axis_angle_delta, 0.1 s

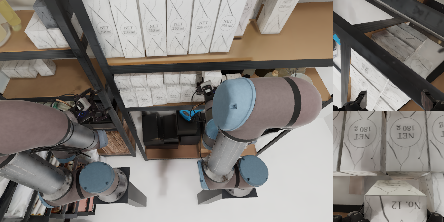R 424 -198 181, 97 -12 -19, 12 99 0, 78. L 354 306 156, 72 -63 -29, 58 31 76, 88. Camera -147 26 876, 50 0 -86, -4 -100 -2

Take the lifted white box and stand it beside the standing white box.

right position: -10.2 2.2 1.1; rotation: 0.27 -0.26 -0.93 7.1; gripper: 6.0
left position: -3.5 -11.2 1.2; rotation: 0.36 -0.45 -0.82 24.2
